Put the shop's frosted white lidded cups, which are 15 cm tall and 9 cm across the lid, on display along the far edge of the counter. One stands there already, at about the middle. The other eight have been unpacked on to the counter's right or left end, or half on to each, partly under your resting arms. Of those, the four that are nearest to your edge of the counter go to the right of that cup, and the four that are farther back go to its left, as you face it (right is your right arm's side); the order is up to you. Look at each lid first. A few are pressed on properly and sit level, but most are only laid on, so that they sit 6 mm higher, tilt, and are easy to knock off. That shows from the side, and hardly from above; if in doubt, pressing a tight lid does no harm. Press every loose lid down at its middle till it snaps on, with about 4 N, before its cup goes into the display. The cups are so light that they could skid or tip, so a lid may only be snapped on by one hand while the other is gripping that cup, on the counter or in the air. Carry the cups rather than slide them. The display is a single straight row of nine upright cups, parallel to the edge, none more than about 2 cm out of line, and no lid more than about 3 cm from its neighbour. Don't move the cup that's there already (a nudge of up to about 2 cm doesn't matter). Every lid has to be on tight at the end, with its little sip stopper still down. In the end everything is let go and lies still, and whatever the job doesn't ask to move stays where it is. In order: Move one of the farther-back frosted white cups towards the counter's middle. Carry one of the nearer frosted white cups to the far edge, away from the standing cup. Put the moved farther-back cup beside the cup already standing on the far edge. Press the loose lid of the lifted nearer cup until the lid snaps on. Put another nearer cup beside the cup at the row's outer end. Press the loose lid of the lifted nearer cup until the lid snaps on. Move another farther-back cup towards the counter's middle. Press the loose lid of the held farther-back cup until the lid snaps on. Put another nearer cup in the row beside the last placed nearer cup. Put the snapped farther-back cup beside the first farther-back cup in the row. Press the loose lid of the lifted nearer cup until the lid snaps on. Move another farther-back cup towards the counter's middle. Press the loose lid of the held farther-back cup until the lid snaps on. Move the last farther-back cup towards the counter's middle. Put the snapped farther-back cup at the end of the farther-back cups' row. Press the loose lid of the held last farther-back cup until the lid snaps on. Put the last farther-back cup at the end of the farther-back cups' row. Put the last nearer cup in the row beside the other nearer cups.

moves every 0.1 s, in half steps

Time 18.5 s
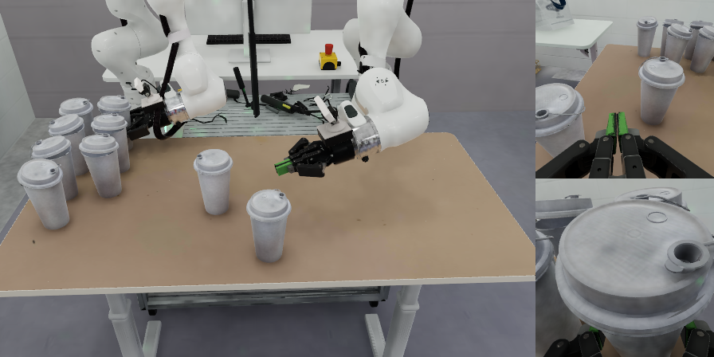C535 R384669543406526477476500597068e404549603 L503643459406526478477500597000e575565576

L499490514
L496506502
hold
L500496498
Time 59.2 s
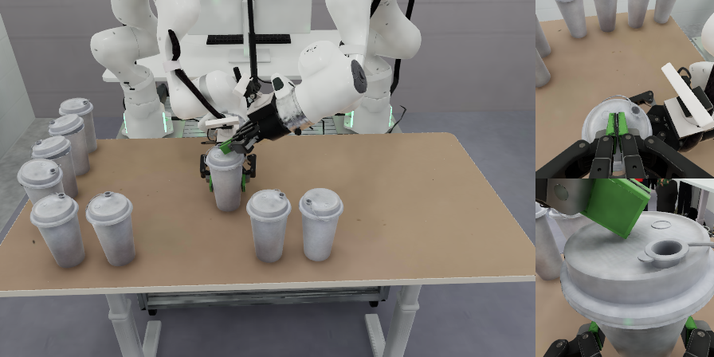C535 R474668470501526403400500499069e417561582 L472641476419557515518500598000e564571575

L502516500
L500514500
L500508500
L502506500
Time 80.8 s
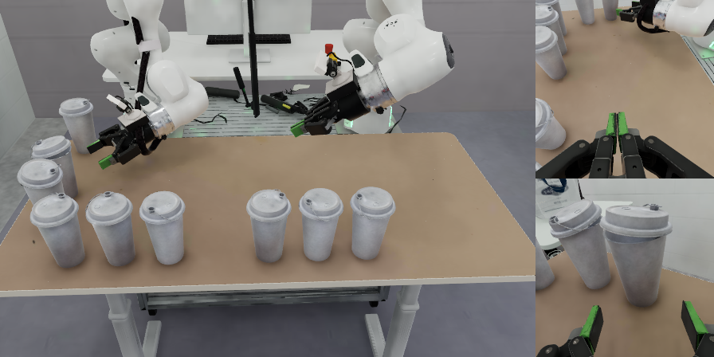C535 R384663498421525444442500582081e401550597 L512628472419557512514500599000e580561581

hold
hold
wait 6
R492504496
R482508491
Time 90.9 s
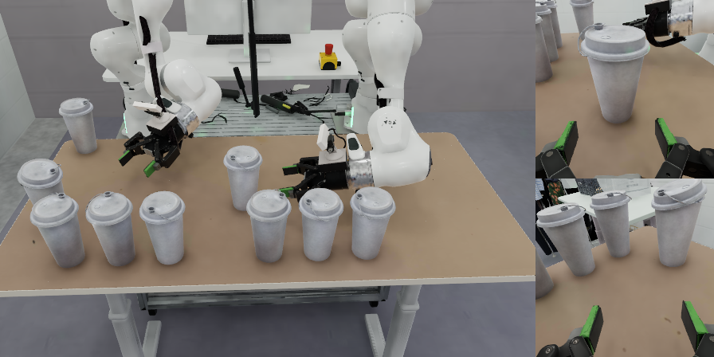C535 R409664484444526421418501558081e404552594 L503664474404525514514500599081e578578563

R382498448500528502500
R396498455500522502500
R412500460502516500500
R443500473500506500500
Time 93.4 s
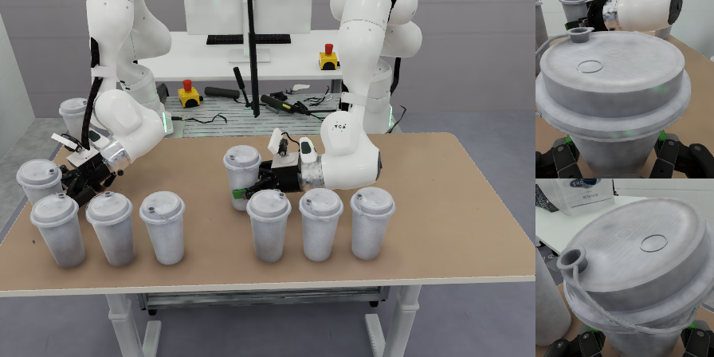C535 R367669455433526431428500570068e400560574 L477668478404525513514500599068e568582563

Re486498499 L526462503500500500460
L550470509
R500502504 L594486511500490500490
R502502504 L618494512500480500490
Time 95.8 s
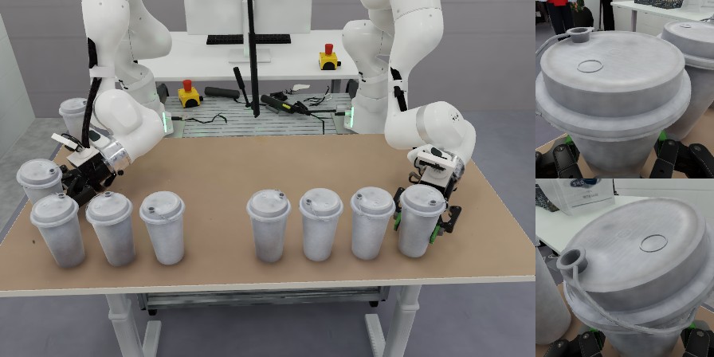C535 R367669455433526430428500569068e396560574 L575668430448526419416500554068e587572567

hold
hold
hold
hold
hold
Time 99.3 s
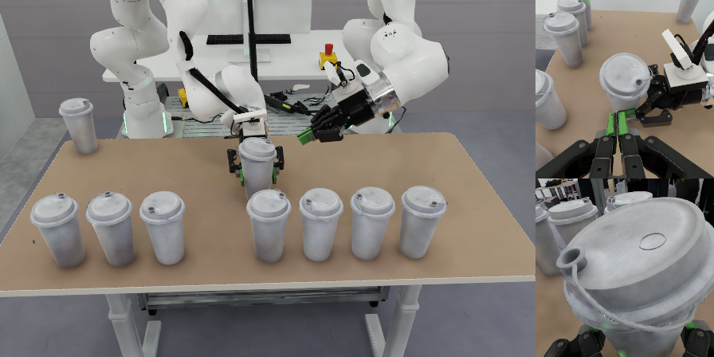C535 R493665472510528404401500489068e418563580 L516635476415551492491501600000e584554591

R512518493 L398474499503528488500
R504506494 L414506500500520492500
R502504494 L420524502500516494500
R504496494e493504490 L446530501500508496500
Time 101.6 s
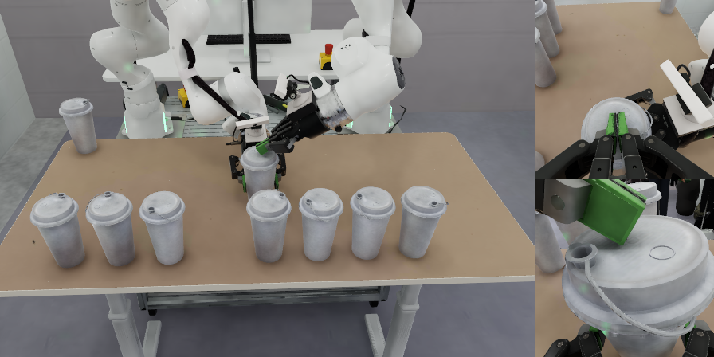C535 R495669471511526404401500489068e419566576 L493642477418557507509500600000e575562581

R500496500 L498506498
R500496500 L498506498
L498488498
L500472500
L500474500
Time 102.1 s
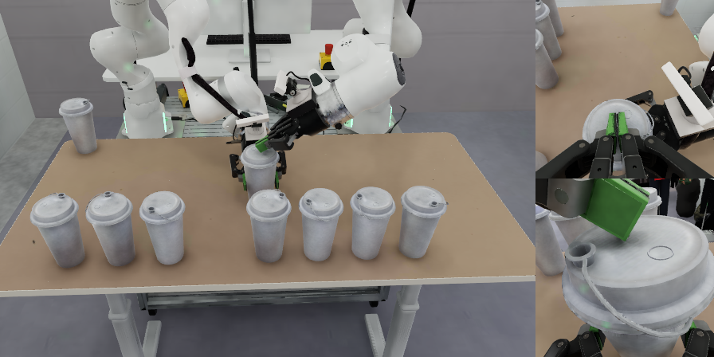C535 R495667471511526404401500489068e419565576 L492639477418557507509500600000e575562582

R500508502 L500486502
R500508500
hold
L500496500
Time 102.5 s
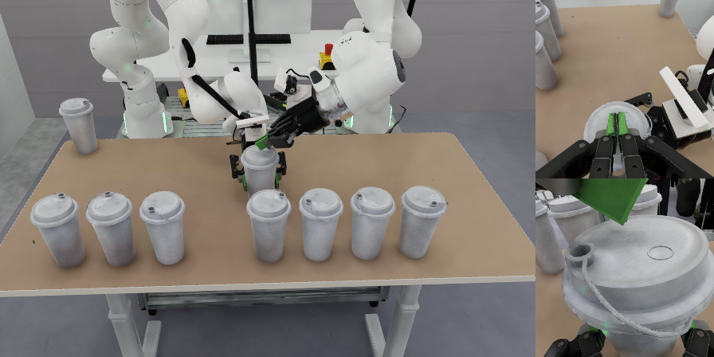C535 R495668471511526404401500489068e419565576 L492639477418557507509500600000e575561582

hold
hold
hold
hold
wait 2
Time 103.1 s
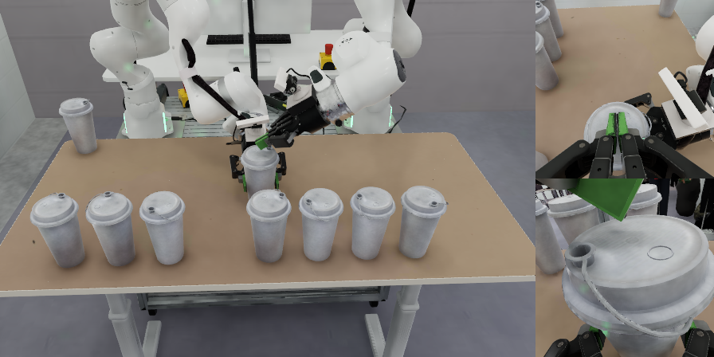C535 R495668471511526404401500489068e419566576 L492639477418557507509500600000e575561582

R500500502500500500514 L512496499
R500500502500500500513 L526494497
R498500502500500500513 L556492497
R498500504500500500507 L574494496
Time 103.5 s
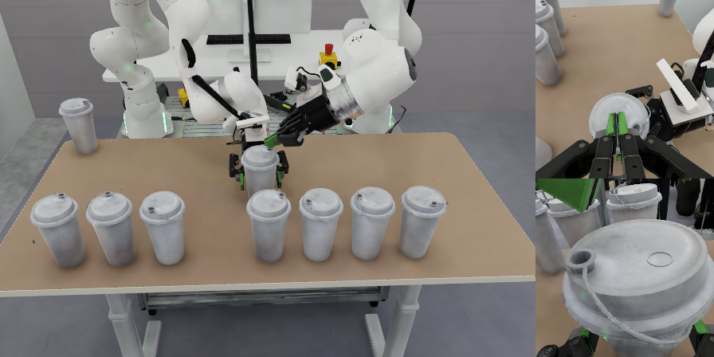C535 R495668471511526404401500489081e419565576 L500637476418557507508500600000e577561582

R497496518 L568514495500502506540
R496492532 L550536499501502514540
R489486566 L528574497502502530540
R481482591500502500500 L520592497504500540540
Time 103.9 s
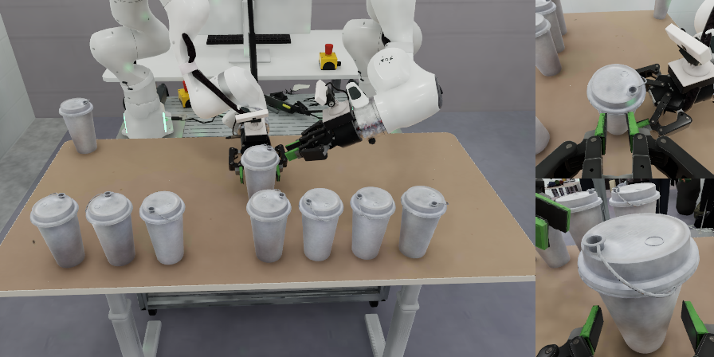C535 R494667477511527404401500488081e418563579 L509644476413548508510500600020e580562579

R455484608498518500500 L518596495504500540540
R431486607498532500500 L514588495502500534540
R415496600498542500500 L508554494499500518540
R411496592500546500500 L506536496500500506534
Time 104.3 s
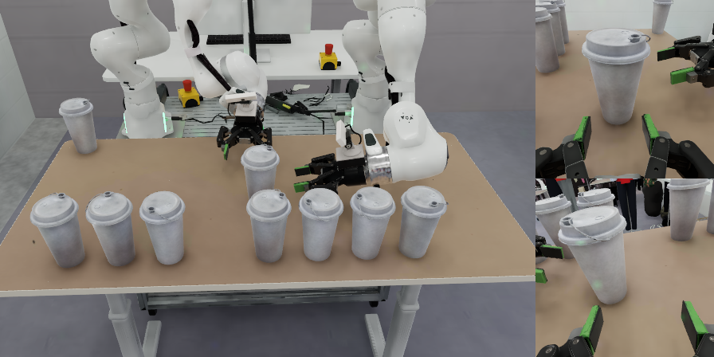C535 R479665501488526404401500512081e417556592 L513663475404526509509500600060e583574566

R412494576500548500500 L500506498500500500525
R418496570500546500500 L498500500500500500517
R419498560500546500500 L500502500500500500508
R417498556500546500500
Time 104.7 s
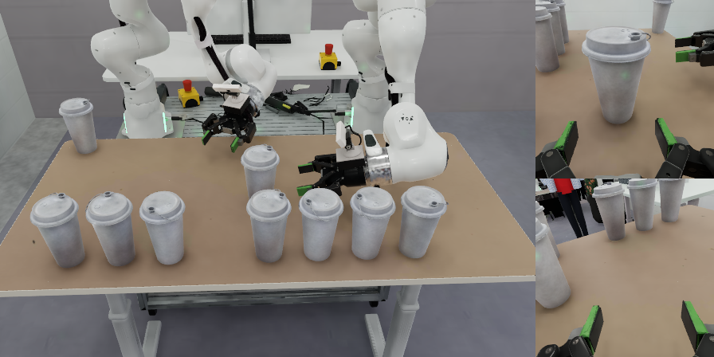C535 R461665515456526414411500545081e418555596 L513663475404526509509500600081e583574565

R419496548500546500500
R420498544498546500500
R418500538498546500500
R418502534500546500500
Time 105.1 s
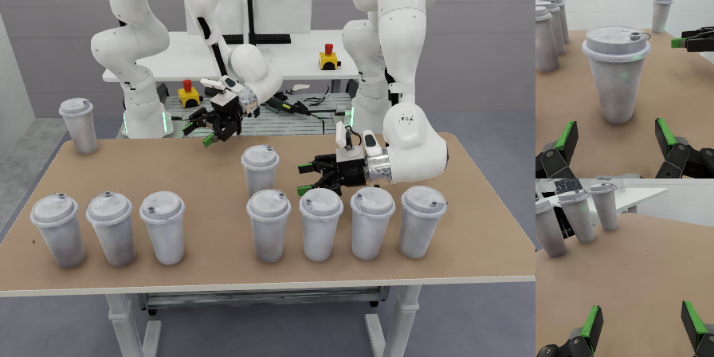C535 R443664524430526434431500573081e418556595 L513663475404525509509500600081e583574565

R416500530500546498500
R414498530500546500500
R412500530498546500500
R412500528498546500500
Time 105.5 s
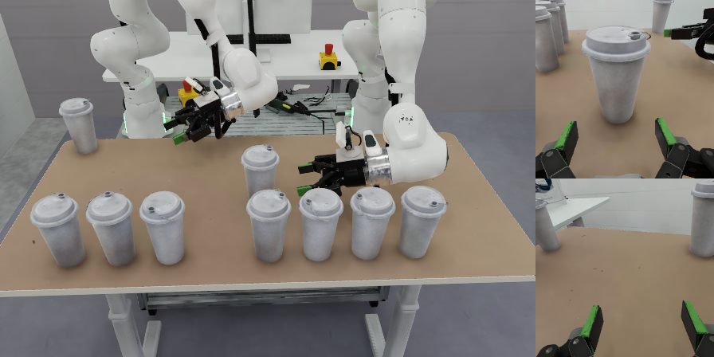C535 R425664530411526461460500592081e417556593 L513664475404526509509500600081e583574565

R407500525500546500500
R401498525500546500500
R391498527498544498500
R382498528498544498500
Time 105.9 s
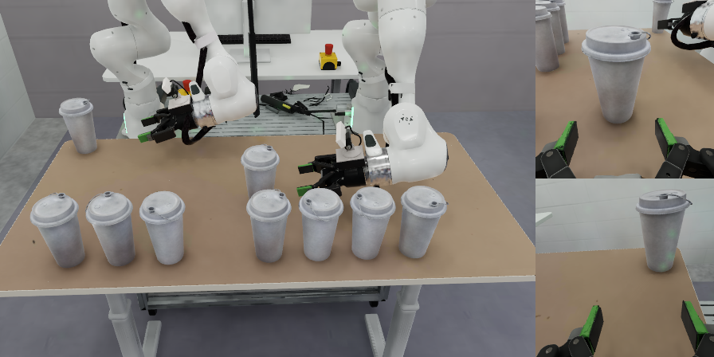C535 R403664536404526493493499600081e412555590 L513664475404526509509500600081e583574565

R387500526498536498500
R397500521498530500500
R431500517498514500500
R459500512
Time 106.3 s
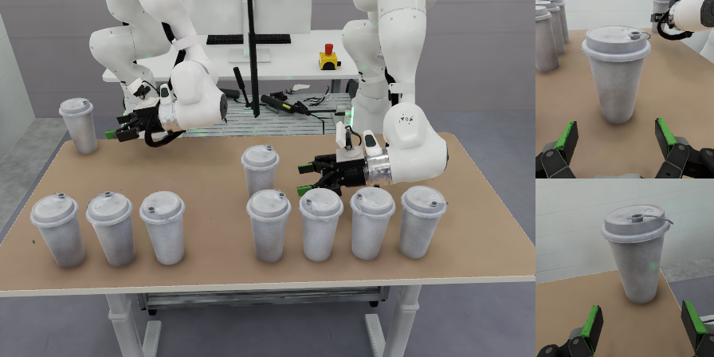C535 R384664540404526511511500599081e405553591 L513664475404526509509500600081e583574565

R488500503
R494498500
R498500496
R498500496
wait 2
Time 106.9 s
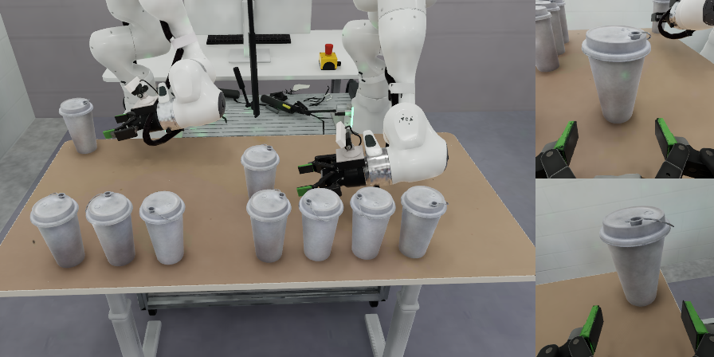C535 R383664541404526510510500599081e405552593 L513664475404526509509500600081e583574565

hold
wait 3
R492504502 L490504499
R482508503 L480508501
R458518506 L454516504
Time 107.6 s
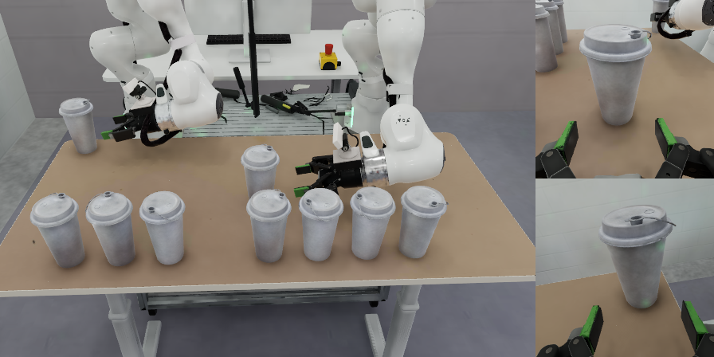C535 R381664541404526510510500599081e404552592 L512664475404526510510500600081e582575565

R440524507 L436522507
R421520508 L419520508
R417514508 L416514506
R429506508 L428504502
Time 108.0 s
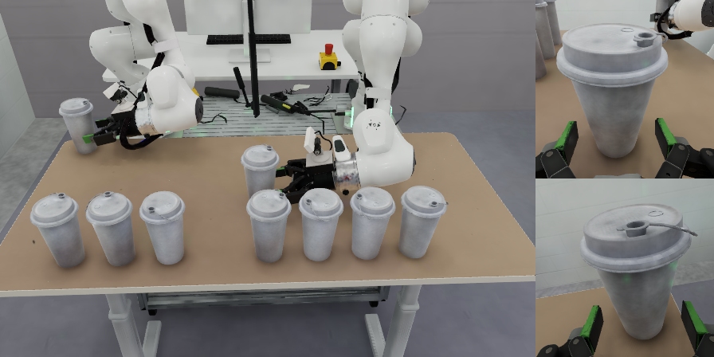C535 R365668543404526510510500599081e400551593 L494668477404526510510500600081e576577564

R442504507 L440504503
R462500504 L462502502
R472500503 L474500501
R488500501500500500460 L488500497500500500460
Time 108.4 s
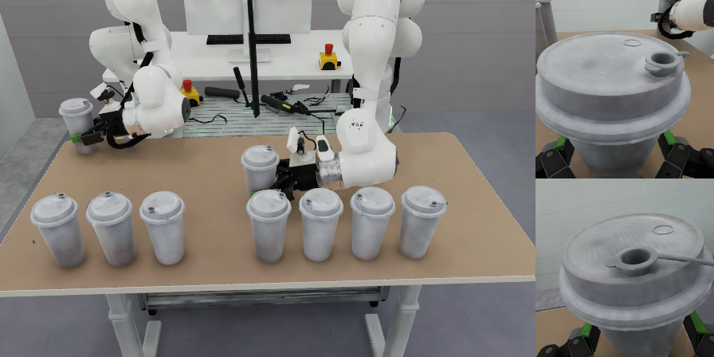C535 R358669543404526510510500599081e398550595 L487669478404526509510500600081e573578565

R496500502502500500460 L496500498500500500460
R500498500500500500460 L500502500500500500460
R500500500500502500460 L500500502500500500460
R500500500500502500460 L500502502500500500460
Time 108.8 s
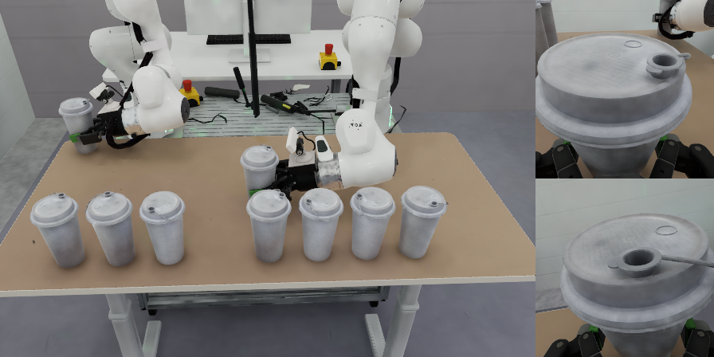C535 R357669543404526510510500599068e398550595 L486668478404526509510500600069e573578564

R500500500500500500460 L500502502500500500460
R500500502 L500502502500500500460
R500500502
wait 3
R500484500 L502486500
R500470500 L502472500
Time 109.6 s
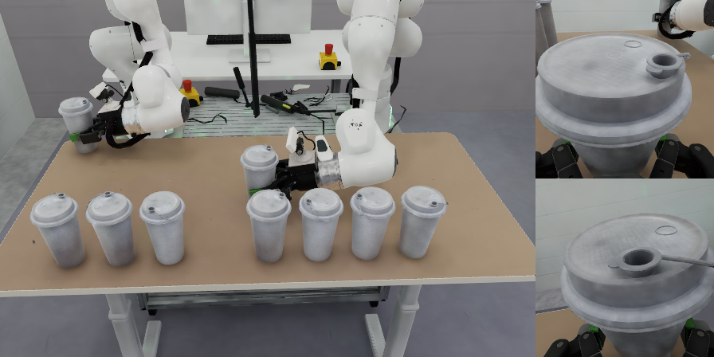C535 R357668543404526510510500599068e397550596 L486668478404526509510500600068e573578565

R519462485 L526462501
R537470474 L548464502
R573486448502492500490 L592478507500490500490
R594494433502482500490 L618488508500482502490
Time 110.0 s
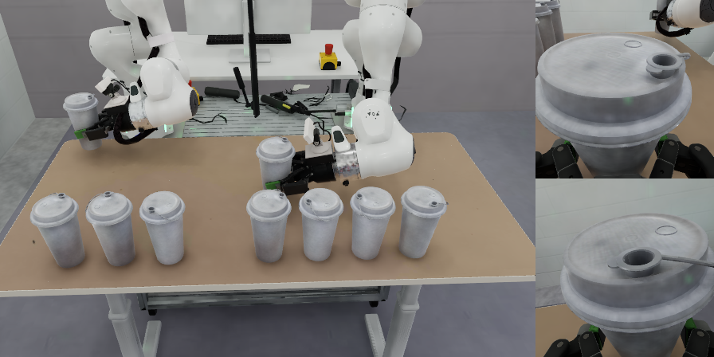C535 R367662535404527505505500600068e399550597 L499663478404526505505500600068e578572569

R612498422502472502490 L635490515500474502490
R612496420500468502490 L636490513500472502490
R611496413500464502490 L634490507498468502490
R609496413500462502490 L634490503498464500490
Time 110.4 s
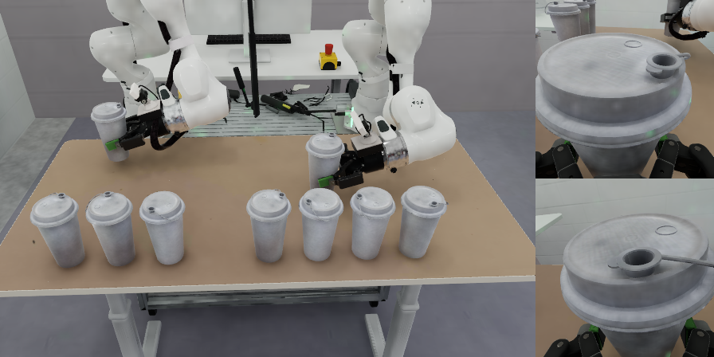C535 R391662518406526481480500598068e406553591 L529662480405526484483500599068e587562578

R609498413500458502490 L637492493500462500490
R611500411500454500490 L635490487500460500490
R605498411500454500490 L634492473498458502490
R601496409500454500490 L632494469498458502490
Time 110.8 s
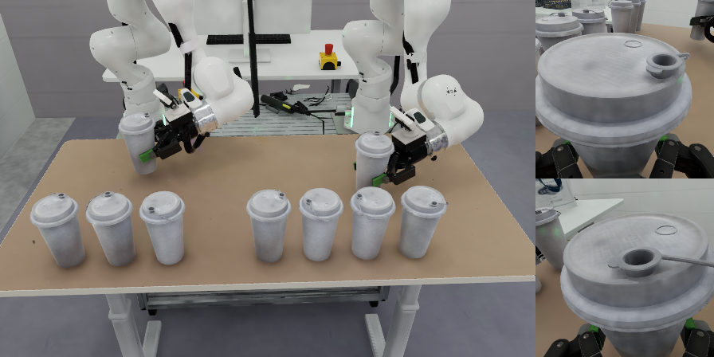C535 R414662500417527450449500586068e410555588 L558662476414526456454500589068e593557585

R597498409500454502490 L630492457498458500490
R595500409500452502490 L631490449498460500490
R593500407500452500490 L620490432500460500490
R591500404500452500490 L614492422500462500490
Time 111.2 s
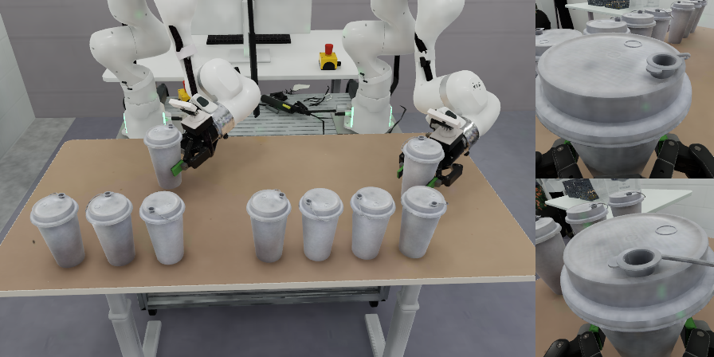C535 R432661484436526427425500566068e412557586 L582661468429526435433500574068e597557586

R591498398500454500490 L595496397500464500490
R595500397500454500490 L582496382498466502490
R598500391500454500490 L555496371498472500490
R594500389500456502490 L535496370500476500490
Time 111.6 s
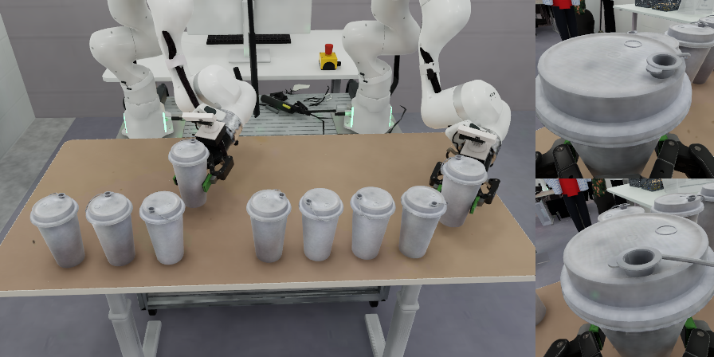C535 R454661461468527409406500533068e412561578 L601661443448526418416500554068e597564575

R584500382500460502490 L513506397500482500490
R580500378498462500490 L508518424500488500490
R562500379500466500490 L504528464
R548502380500472500490e511556440 L505524482
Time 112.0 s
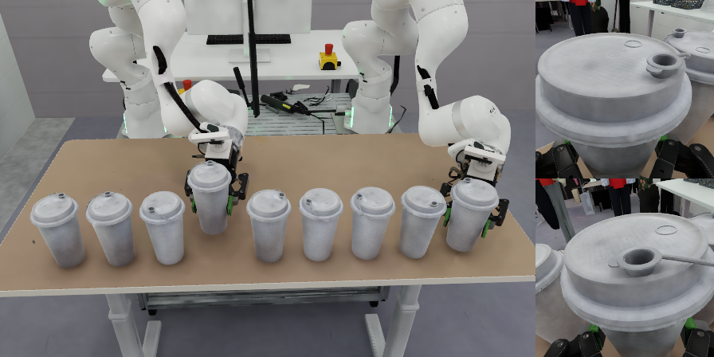C535 R468661437492527404400500508068e413570567 L602666430454527415412500548068e595571567

R529510407500482500490e512550453 L502516494
R521522435498486500490 L500508496
R509534472498494500490 L500498494
R503532488 L500494494
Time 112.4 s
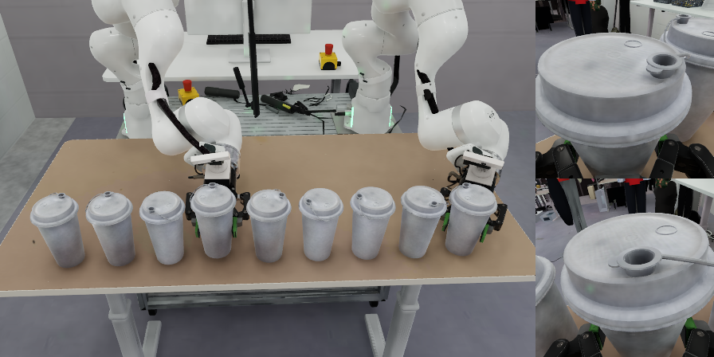C535 R471666426500527404400500500068e415578560 L602669430454527415412500548068e595573566

R502520498 L500494494
R504510498 L502494494
R504502496 L500494494
R502500496 L500496496
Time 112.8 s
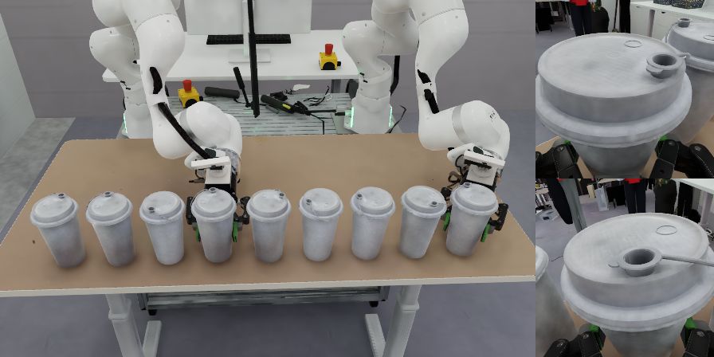C535 R471669426500527404400500500068e415579559 L602668430454526415412500548068e595573566

R502498496
hold
hold
hold
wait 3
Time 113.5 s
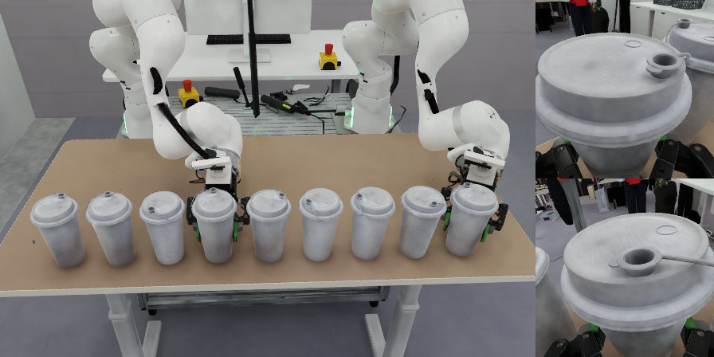C535 R472668426500526403400500500068e415579559 L602668430454526415412500548068e595573566

hold
hold
R500500502500500500514 L500500500500500500514
R500500502500500500513 L500500502500500500513
R500500502500500500513 L502500502500500500513
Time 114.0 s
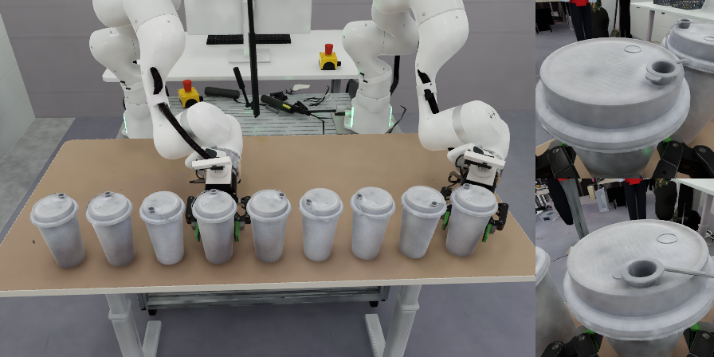C535 R472668426500526403400500500077e415579559 L602668430454526415412500548077e595573566

R500500504500500500507 L502500504500500500507
R499498520 L509498516
R498494534 L514494531
R498480572 L533482566
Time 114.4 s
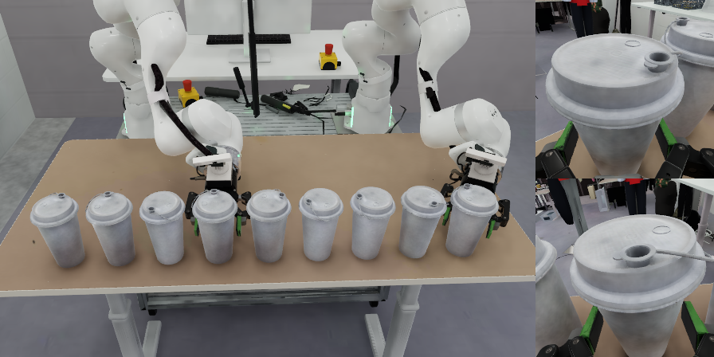C535 R472668431500526403400500500081e415576562 L605667434454526415412500547081e596570568

R499472598 L544472590
R496454610 L547454598
R495442600 L542440590
R495452566 L525452559
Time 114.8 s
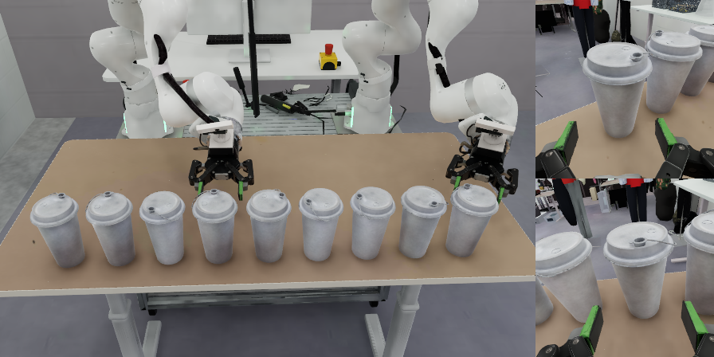C535 R472658450500526403400501500081e413564574 L614657451454525415412501547081e600560580

R496472542 L514470539
R497494514 L503494514
R500500504 L500500506
hold
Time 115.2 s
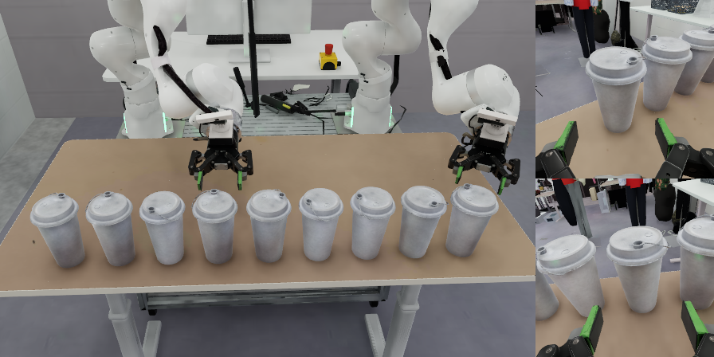C535 R472656454500526403400500500081e411561578 L615655454454526415412500547081e600558584

hold
hold
hold
hold
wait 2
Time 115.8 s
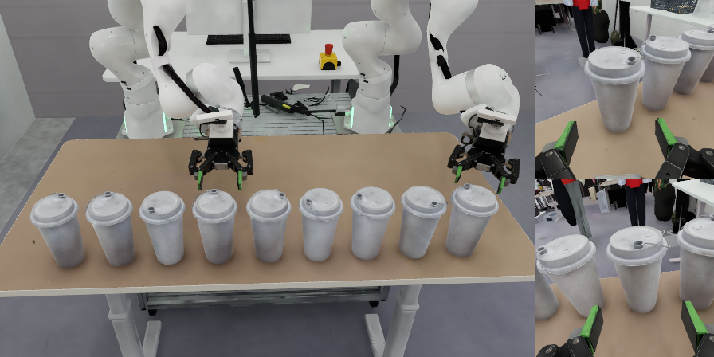C535 R472656454500526403400500500081e411561578 L615655454454526415412500548081e600558585

hold
hold
hold
hold
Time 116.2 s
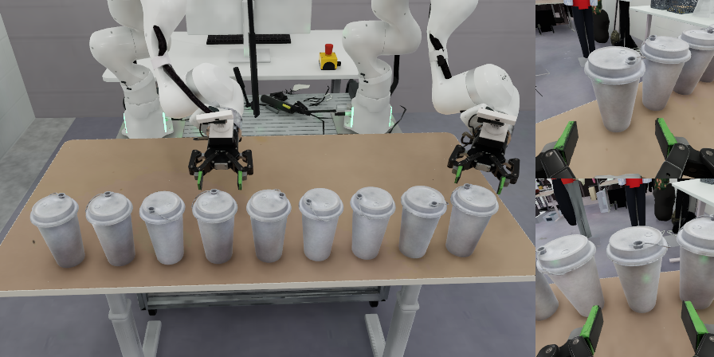C535 R472656454500526403400500500081e411561578 L615655454454526415412500548081e600558585

hold
hold
hold
hold
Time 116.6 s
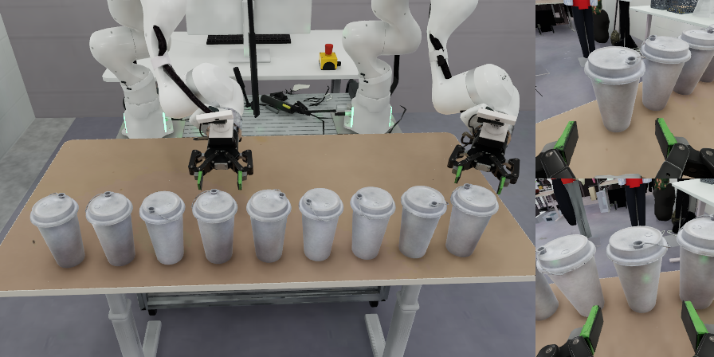C535 R472656454500526403400500500081e411561578 L615655454454526415412500548081e600558585

done
